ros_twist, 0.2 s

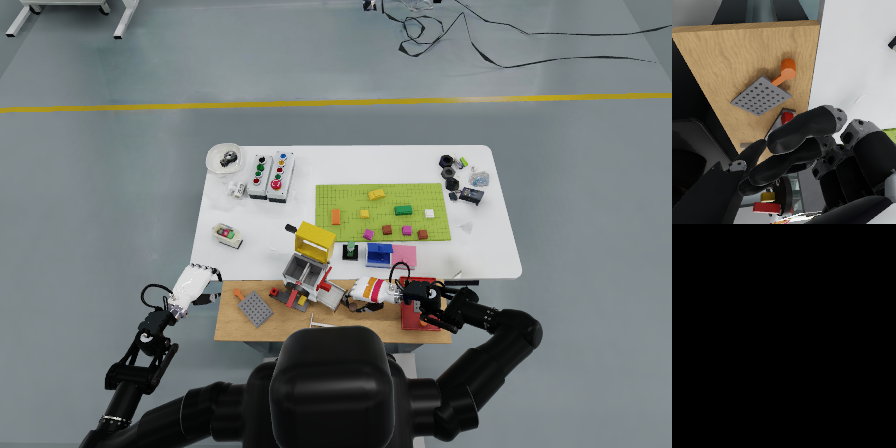R 274 -77 91, -54 52 -66, 48 84 27, 27, tips -71 112 181, -80 168 200, -69 120 145, -87 120 134, -108 124 126. L 327 331 155, 8 -56 -83, 99 -3 11, 34, tips -1 138 172, 4 196 183, 17 143 132, 32 153 122, 53 161 116. Camera 17 -17 1193, 45 -1 -89, -1 -100 0

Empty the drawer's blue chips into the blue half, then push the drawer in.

right_twist: {linear: {x: 0.077, y: 0.076, z: -0.010}, angular: {x: 0.00, y: -0.02, z: 0.22}}
right_gripper: {position: 0.006}
right_thumb: {thumb_x: 0.000, thumb_y: 0.000, thumb_z: 0.000}
right_index: {index_x: 0.000, index_y: 0.000, index_z: 0.000}
right_middle: {middle_x: 0.000, middle_y: 0.000, middle_z: 0.000}
right_ring: {ring_x: 0.000, ring_y: 0.000, ring_z: 0.000}
right_little: {little_x: 0.000, little_y: 0.000, little_z: 0.000}
left_twist: {linear: {x: 0.000, y: 0.000, z: 0.000}, angular: {x: 0.00, y: 0.00, z: 0.00}}
left_gripper: {position: 0.038}
left_thumb: {thumb_x: 0.000, thumb_y: 0.000, thumb_z: 0.000}
left_index: {index_x: 0.000, index_y: 0.000, index_z: 0.000}
left_middle: {middle_x: 0.000, middle_y: 0.000, middle_z: 0.000}
left_ring: {ring_x: 0.000, ring_y: 0.000, ring_z: 0.000}
left_little: {little_x: 0.000, little_y: 0.000, little_z: 0.000}
